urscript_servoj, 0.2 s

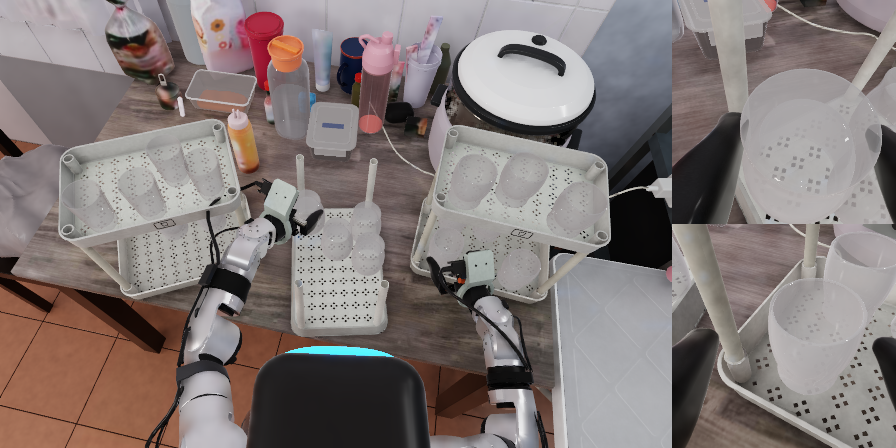R joints -18 -50 4 9 46 26 12, 390 -246 107, 91 22 -35, 22 -98 -4, 77. L joints -65 25 -32 49 -44 25 -20, 481 58 157, 75 -50 -43, -53 -85 7, 59. Camera -4 6 907, 51 -1 -86, 1 -100 2
servoj([-0.3171, -0.8759, 0.0770, 0.1580, 0.8001, 0.4482, 0.2142]) # right
rq_move(4) # right
servoj([-1.1375, 0.4394, -0.5559, 0.8610, -0.7635, 0.4404, -0.3409]) # left
rq_move(63) # left

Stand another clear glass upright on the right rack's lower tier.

servoj([-0.2368, -0.8378, -0.0298, 0.0350, 0.9252, 0.4377, 0.1962]) # right
rq_move(0) # right
servoj([-1.1395, 0.4739, -0.4964, 0.7922, -0.8258, 0.4705, -0.3396]) # left
rq_move(109) # left
